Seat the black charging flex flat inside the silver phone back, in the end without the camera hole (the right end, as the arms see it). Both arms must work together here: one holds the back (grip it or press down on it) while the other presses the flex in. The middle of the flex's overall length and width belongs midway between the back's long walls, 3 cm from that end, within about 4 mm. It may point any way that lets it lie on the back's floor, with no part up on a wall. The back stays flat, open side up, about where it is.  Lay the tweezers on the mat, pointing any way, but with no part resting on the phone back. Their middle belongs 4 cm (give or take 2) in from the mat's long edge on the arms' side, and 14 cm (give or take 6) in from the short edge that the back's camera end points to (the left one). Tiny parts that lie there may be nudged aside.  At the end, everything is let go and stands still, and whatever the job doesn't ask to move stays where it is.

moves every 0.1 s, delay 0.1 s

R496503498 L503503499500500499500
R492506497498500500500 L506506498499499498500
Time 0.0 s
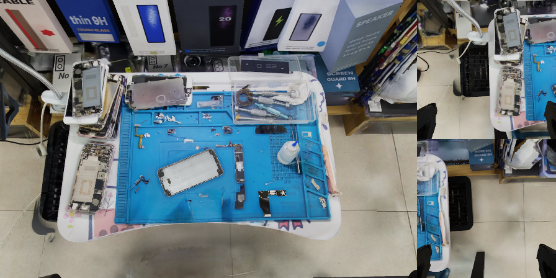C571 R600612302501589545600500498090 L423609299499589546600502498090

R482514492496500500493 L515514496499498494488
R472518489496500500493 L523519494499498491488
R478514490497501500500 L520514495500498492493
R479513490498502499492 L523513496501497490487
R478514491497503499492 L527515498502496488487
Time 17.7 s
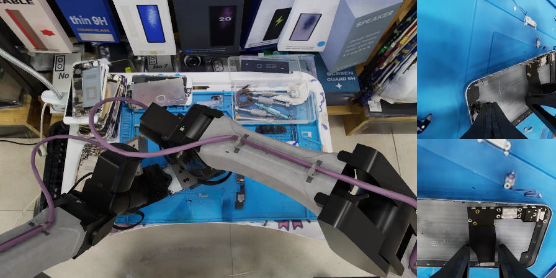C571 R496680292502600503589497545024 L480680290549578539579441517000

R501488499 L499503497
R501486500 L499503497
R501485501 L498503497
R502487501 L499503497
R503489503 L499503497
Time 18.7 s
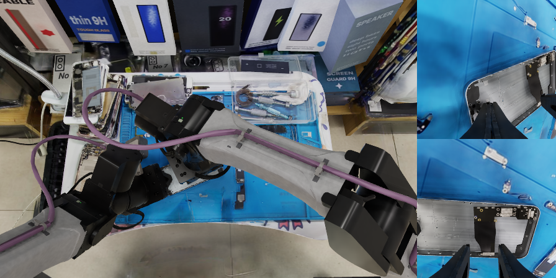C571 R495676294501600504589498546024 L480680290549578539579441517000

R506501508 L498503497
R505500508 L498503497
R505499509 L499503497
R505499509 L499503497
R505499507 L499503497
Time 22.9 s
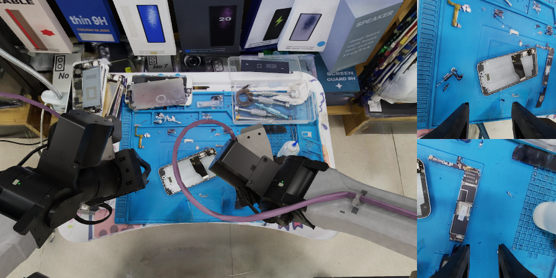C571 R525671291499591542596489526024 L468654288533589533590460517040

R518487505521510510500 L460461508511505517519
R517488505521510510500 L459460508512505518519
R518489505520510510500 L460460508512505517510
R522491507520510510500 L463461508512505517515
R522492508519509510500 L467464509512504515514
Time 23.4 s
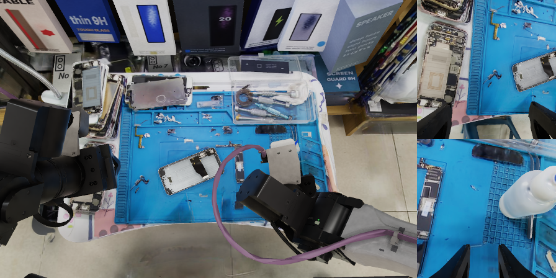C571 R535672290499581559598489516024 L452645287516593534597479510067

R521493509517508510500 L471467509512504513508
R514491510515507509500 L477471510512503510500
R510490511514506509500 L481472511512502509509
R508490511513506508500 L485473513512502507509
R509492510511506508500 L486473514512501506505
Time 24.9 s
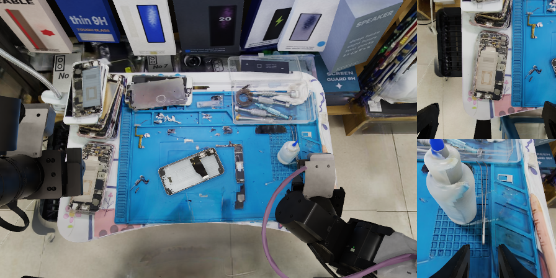C571 R548674292500565576600496503024 L438637285499594535600500501086

R500491504504502504500 L497478516513498501500
R500491504504502504500 L497478516513498501500
R500491504504501504500 L497478516513498500500
R500491504504502504500 L497478516513498500500
R500491504504502504500 L498478516513498500500
R500492503504502503500 L498478516513498500500
R500492503504502503500 L498478516513498500500
R500492503504502503500 L498478516513498500500
R501492504504502503500 L498478516513498500500
R501492504503502503500 L498478516513498500500
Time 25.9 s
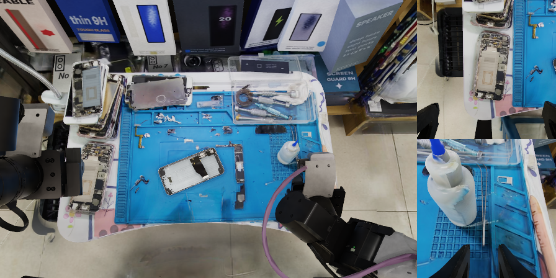C571 R548674292500564577600496503024 L438637285499594535600501501086

R500493503503501503500 L498480515512498500500
R499494502503501503500 L498486512509498500500
R500494502503501503500 L499494508505499500500
R500494502502501503500 L499497506
R500495502502501503500 L499498505
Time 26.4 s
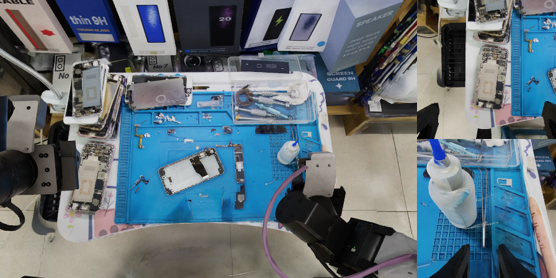C571 R548674293500563577600496503024 L437632288498590543600501502086

R500495502502501503500 L499498505
R500495502502501503500 L499498504
R500495502502501503500 L500498504
R500495502502501503500 L500498504
R500495502502501503500 L500498504
R500496501502501502500 L500498504
L500498504
L500498504
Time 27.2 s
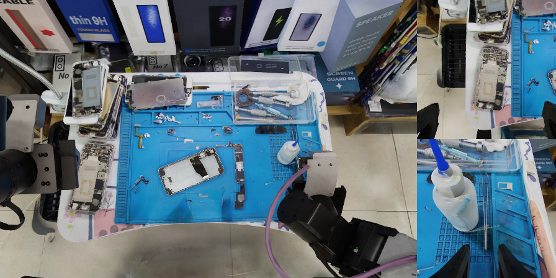C571 R547672293499562578600498502024 L437632288498590544600501502086

L500499503
L500499502
hold
hold
hold
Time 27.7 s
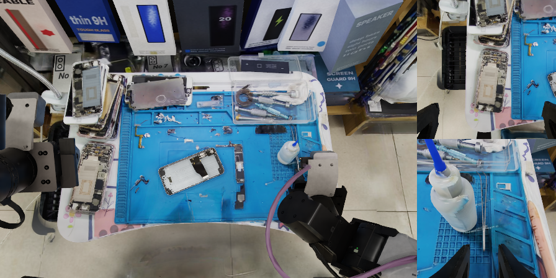C571 R548672293500562579600498501024 L437632289498589545600501502086

hold
R500503502
R500505504
R500505504
R499507504
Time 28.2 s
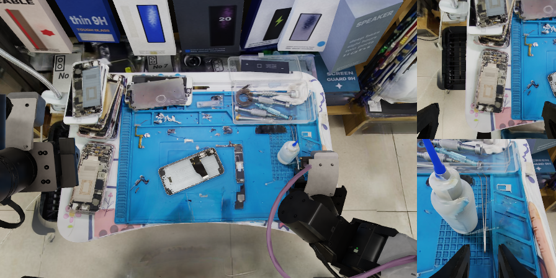C571 R548672294500561579600500501024 L437632289498589545600501502086

R498509504
R498509504
R498510505499497499500
R498510505499497499500
R497510504498497499500
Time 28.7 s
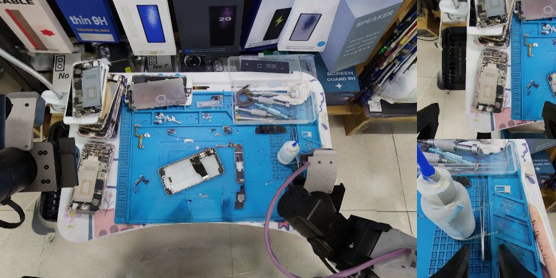C571 R548674296501560580600499499024 L437632289498589545600501502086

R495510503498497500500
R494510503498497500500
R495510502498497500500
R496512501498497500500
R496512501498497500500
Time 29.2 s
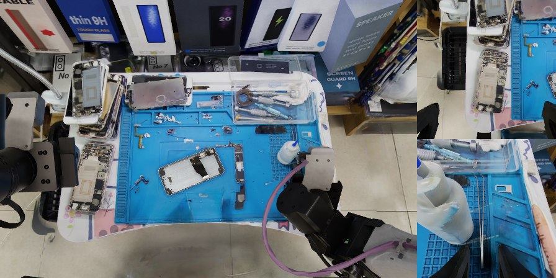C571 R548677297501560580600499499024 L437632289498589545600501503086

R496512500498497500500
R496511499498497500500
R496512498498497500500
R496512497498497500500
R496512496498497499500
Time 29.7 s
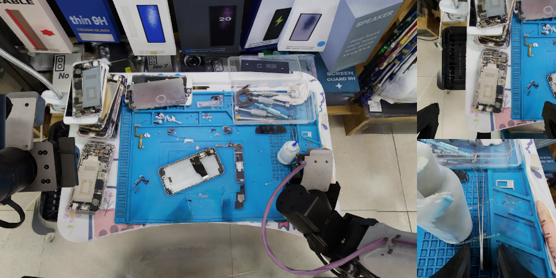C571 R548680298501560580600499499024 L437632289498589545600501503086

R496509496497497499500
R498509496497497499500
R500500500500500500500
hold
hold
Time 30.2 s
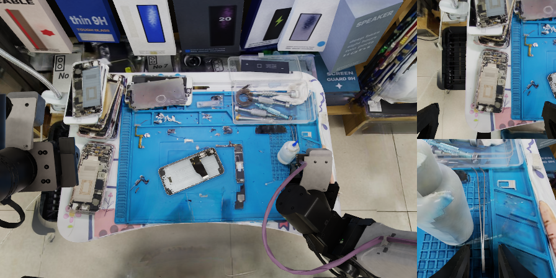C571 R548680298500559581600501499024 L437632289498589545600501503086

hold
R500500500500500500495
R500500500500500500495
R500501500500500500490
R500500500500500500490
R500501500500500500492
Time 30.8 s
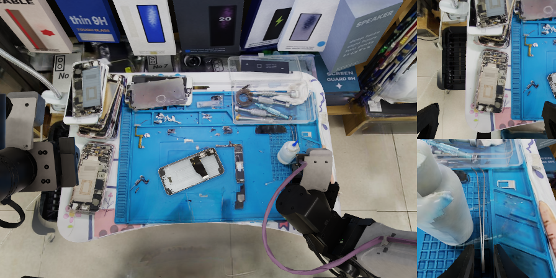C571 R548680298501559581600501499016 L437632289498589545600501503086

R500501500500500500495
R500501500500500500495
R499501500499500500495
R499501500499500500495
R499501500499500500495
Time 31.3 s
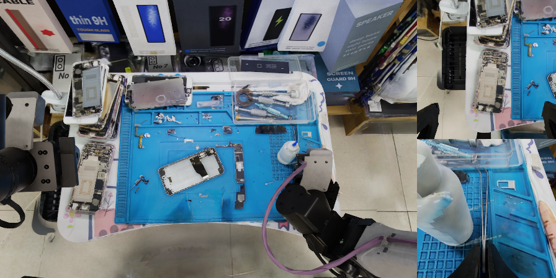C571 R548680298501559581600501499006 L437632289498589545600501503086

R500496498499499499505
R500490496
R500475492
R499463488
R499448482
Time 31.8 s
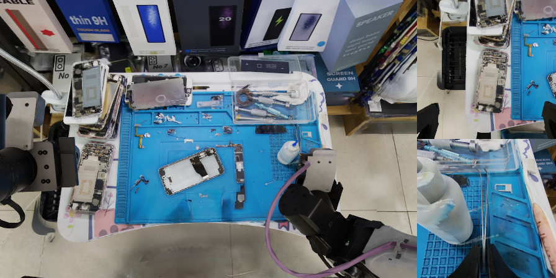C571 R548677297500559581600501499006 L437632289498589545600501503086

R502441477499501497500
R508443473497501494500
R513449473496502492500
R509466475495497490500
R502477478495492489500
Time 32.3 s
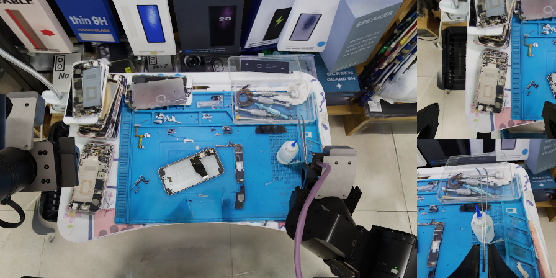C571 R543651291494555583600509501006 L437632289498589545600501503086

R488495483497479490500
R476504487498469492500
R462512489498460494500
R451518490499454496500
R443517492499451498500
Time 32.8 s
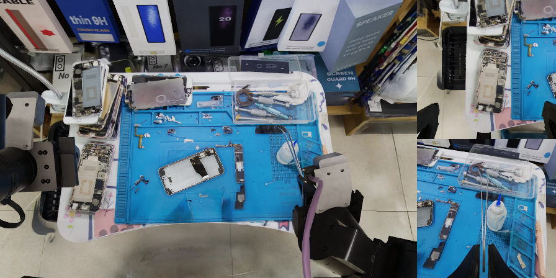C571 R539649284478560577596500528006 L437632289498589545600501503086

R439515491500448500500
R435512489501447502500
R434510487502445504500
R434509485502445505500
R435506484502445506500
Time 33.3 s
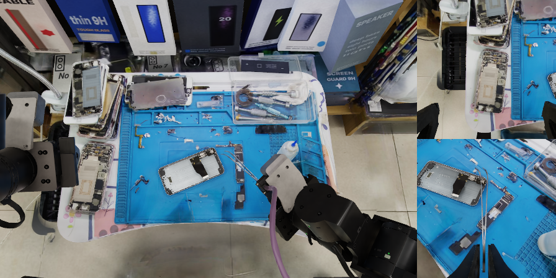C571 R524659282449566555572499569006 L437632289498589545600501503086

R435501484503445508500
R434495486503445511500
R440496486503450511500
R448501485503455510500
R460506485503468509500
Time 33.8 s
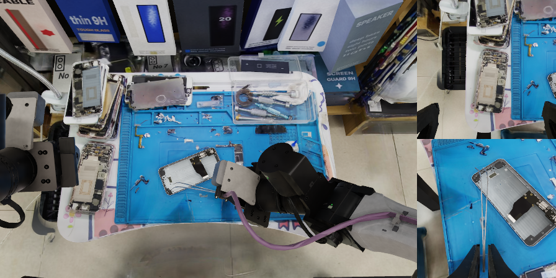C571 R504669279428568512520503598006 L437632289498589545600501503086

R469510487502479508500
R478508489501487507500
R481502492501491507500
R484495494501492507500
R486492496501493507500
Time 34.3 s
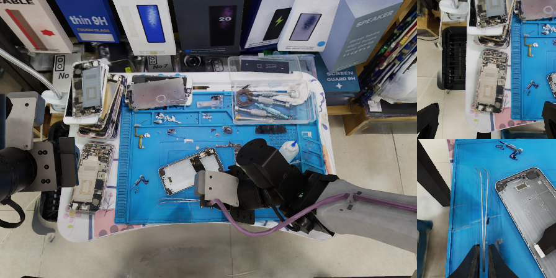C571 R498675276426567500503503600006 L437632289498589545600501503086

R488492495501493506500
R489493495500494505500
R489493495500494505500
R490493494500494505500
R490494495500494505500
R490494494499494504500
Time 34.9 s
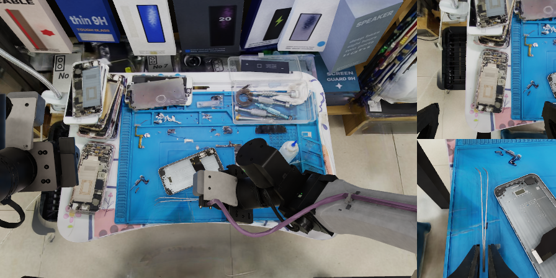C571 R497675277424565501502502600006 L437632289498589545600501503086

R491494494499494504500
R491495494499494504500
R491495493499494504500
R491495493499494504500
R491495493499494504500
R491495493499494504500
R491495493499494504500
R492495495499495503500
R494496497500496503500
